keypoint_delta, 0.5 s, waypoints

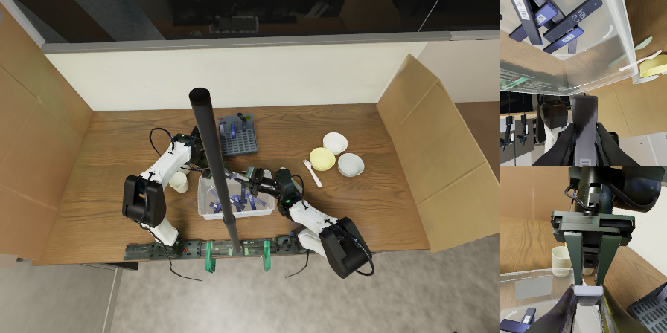R -49 792 390, -94 6 34, 32 -22 92, 18. L -84 828 412, 74 65 -18, 38 -19 90, 18. Camera 1007, 0 88 48, 100 0 0

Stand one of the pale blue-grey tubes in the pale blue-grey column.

R500498500502497506495501488 L500500500509495521491504479
